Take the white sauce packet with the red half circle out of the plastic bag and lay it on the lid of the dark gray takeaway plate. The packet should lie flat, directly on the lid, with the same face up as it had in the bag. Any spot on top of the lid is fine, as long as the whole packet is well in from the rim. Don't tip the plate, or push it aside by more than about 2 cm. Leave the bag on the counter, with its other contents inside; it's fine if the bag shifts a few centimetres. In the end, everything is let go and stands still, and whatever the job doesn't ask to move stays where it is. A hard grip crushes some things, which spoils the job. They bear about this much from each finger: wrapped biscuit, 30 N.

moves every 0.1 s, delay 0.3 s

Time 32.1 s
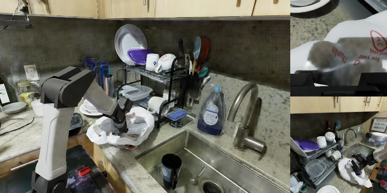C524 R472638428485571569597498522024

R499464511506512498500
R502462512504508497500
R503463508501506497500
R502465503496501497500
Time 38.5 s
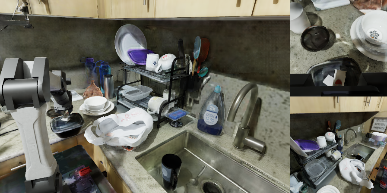C524 R403613435476572565594500534024

R500515497497501499500
R500504499
hold
hold
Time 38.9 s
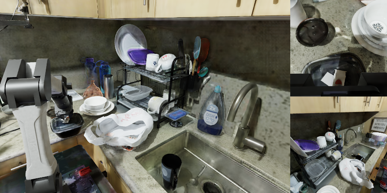C524 R403619434478575562594501533024

R501500497
R501500497
R501500498
R501500498
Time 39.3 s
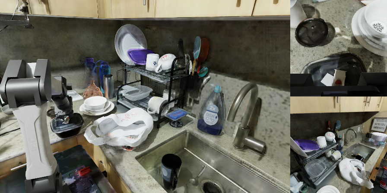C524 R403620435478575563595501532024

R501500498
R501500498
R501500498
R501500498
R501500498
R501500498
R501500498
R501500498
R501500498
R501500498
R501500498499500499516
R501500498499500499516
R500500498499500500512
R500497502
R500498502
R499498502
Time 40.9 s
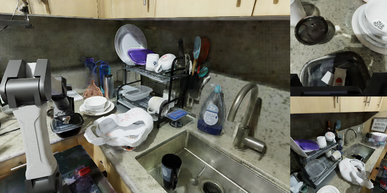C524 R403621434478576562595501532042

R499498502
R499488501
R499479501
R502463492
R504448487
R506432483505500502500
R507424482507500502500
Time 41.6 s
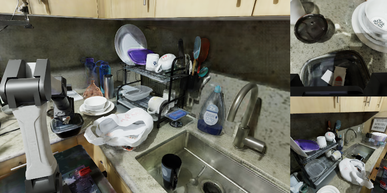C524 R404621432479578559595501532041

R504442490507500502500
R501466496504500501500
R499487502
R499495505
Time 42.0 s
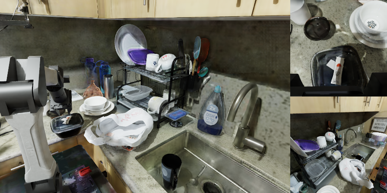C524 R406605424479577560595501532041

R499493509
R498491511504500501500
R497491512504500501500
R497494510504500501500
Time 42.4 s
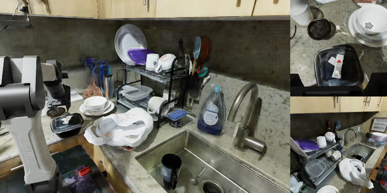C524 R407601421479578559595501532041

R498498507
R499502505
R499502505
R499502504
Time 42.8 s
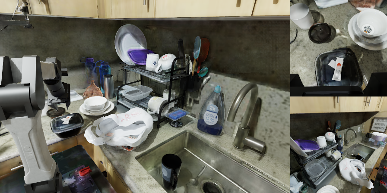C524 R407598423479576561595501532041

R500501502
hold
hold
R500502498
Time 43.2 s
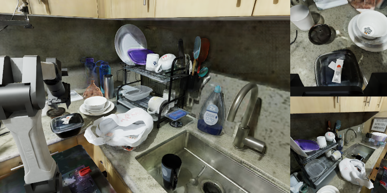C524 R406599424478575562595501532041

R500502498
R501502498
R501502498
R501502498
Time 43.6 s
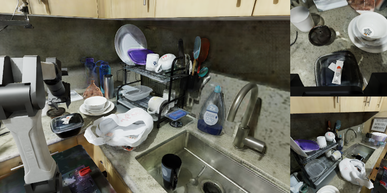C524 R406598425478575563595500532041

R500502498
R501502498
R501502498
R501502498
R500502498
R500501498
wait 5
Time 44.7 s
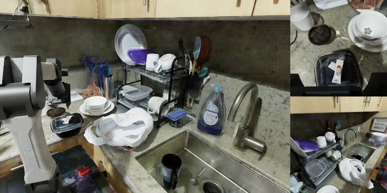C524 R406599424478575562595501532041

hold
hold
hold
hold
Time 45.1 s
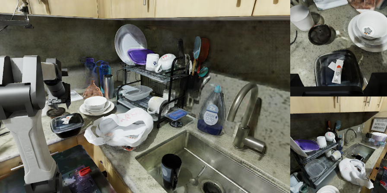C524 R406599424478575562595500532041

hold
hold
hold
hold
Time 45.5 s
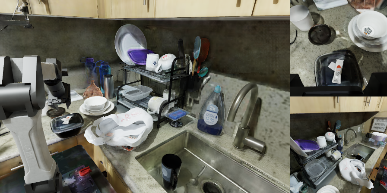C524 R406599424478575562595500532041

done
